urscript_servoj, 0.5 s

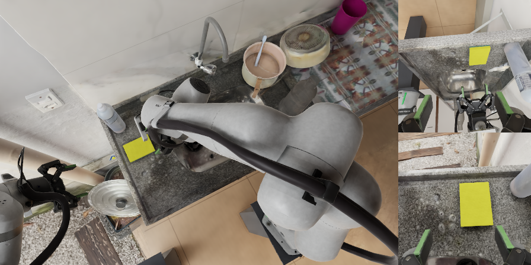R joints 48 12 -19 -136 73 144 -121, 434 22 107, -1 58 -81, 100 1 -1, 91. L joints 21 -16 -6 -151 -45 118 -44, 389 268 211, 5 -62 -79, 100 0 6, 90. Camera 124 -13 1104, 25 -13 -96, -45 -89 0
servoj([0.8414, 0.2115, -0.3247, -2.3800, 1.2700, 2.5132, -2.1067]) # right
rq_move(1) # right
servoj([0.3624, -0.2775, -0.1055, -2.6400, -0.7906, 2.0546, -0.7600]) # left
rq_move(1) # left

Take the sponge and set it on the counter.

servoj([0.8520, 0.2031, -0.3341, -2.3849, 1.2605, 2.5203, -2.0923]) # right
rq_move(0) # right
rq_move(0) # left
